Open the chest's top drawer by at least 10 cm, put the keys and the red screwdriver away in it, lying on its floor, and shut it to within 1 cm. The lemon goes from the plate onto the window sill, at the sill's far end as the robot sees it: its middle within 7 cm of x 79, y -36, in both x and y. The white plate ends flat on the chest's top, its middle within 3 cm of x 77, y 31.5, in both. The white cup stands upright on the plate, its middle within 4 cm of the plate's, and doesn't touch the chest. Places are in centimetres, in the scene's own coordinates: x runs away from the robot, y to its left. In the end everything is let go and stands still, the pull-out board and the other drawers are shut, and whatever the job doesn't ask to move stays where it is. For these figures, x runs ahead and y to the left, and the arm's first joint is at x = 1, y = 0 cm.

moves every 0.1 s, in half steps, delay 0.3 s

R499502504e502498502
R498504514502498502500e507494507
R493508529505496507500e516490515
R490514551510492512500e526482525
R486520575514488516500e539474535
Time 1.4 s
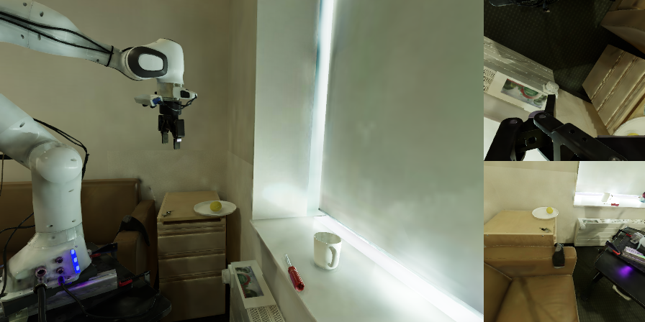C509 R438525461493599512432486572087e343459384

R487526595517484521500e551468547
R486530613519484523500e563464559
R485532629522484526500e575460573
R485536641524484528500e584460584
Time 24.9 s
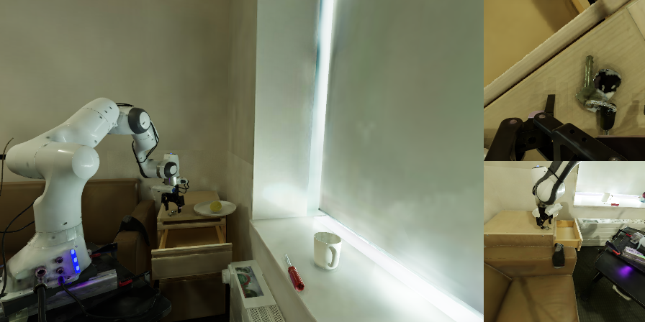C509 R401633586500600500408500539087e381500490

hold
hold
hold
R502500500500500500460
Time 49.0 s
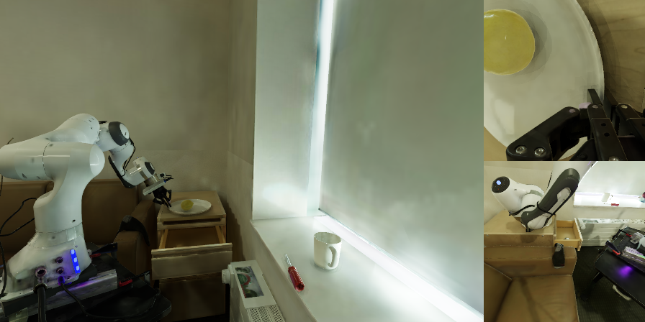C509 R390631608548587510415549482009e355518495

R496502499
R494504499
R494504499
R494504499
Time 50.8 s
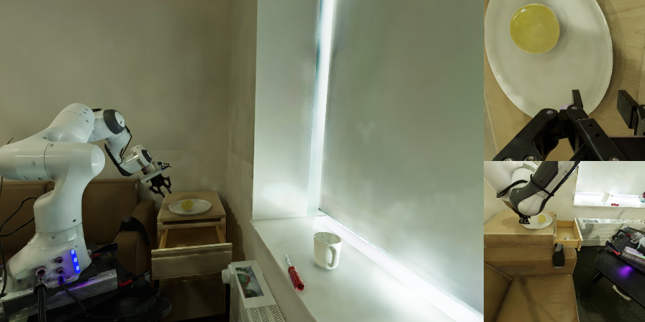C509 R387611609547587514414549483046e354504492

R547488449514490537510
R540484454518488539509
R522482463515490533507
R536478463515490531509
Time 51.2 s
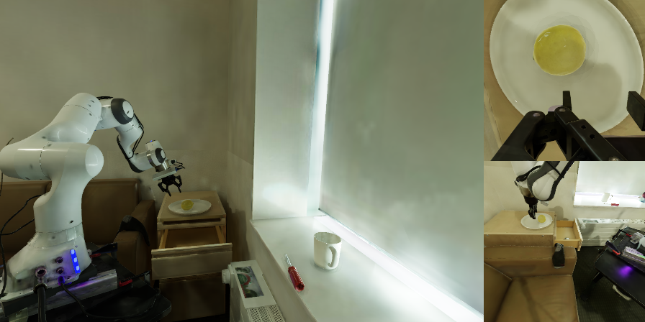C509 R402609604531593519407534484061e365493488

R538476466516490529509
R533476469518490529509
R524478476515492521500
R522478479514492516509
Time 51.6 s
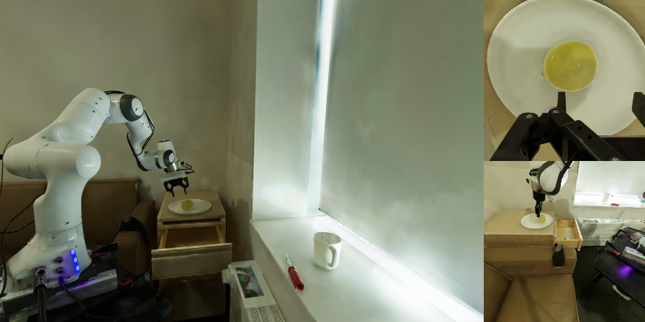C509 R409609600515596525403519483071e377488485

R513478482512494514509
R508478485512494514507
R512478486512494512500
R514478486511494510500
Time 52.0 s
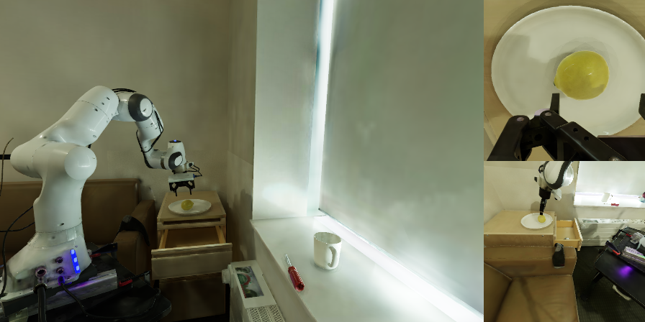C509 R415609597503595530402509482084e388486481

R514478488511496508500
R512478488511496506500
R512480490511496506500
R508480491509496506500
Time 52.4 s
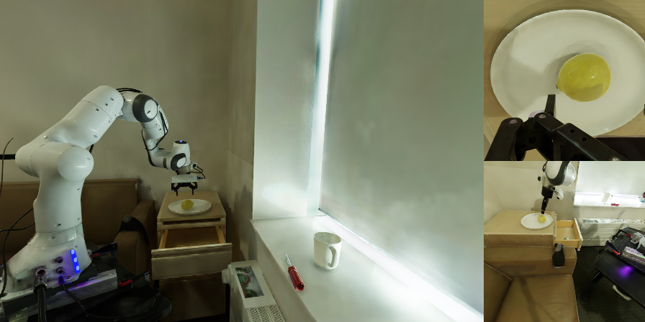C509 R418609595496595532402503481087e394486479

R505482493508496503500
R501482496506498501500
R497484495506498499500
R496486497506498499500
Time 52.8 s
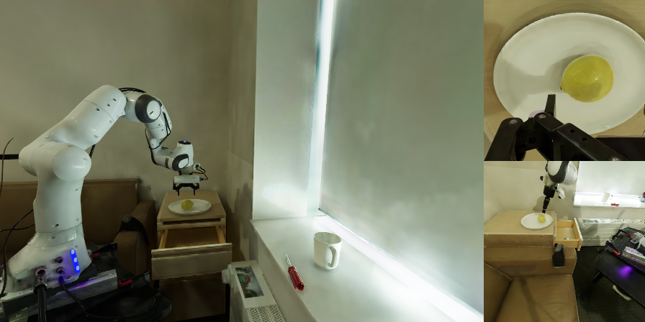C509 R420608594492594534402499480087e397486477

R496486497506498499500
R498484498506498499500
R501484496507498497500
R501484496507498497500
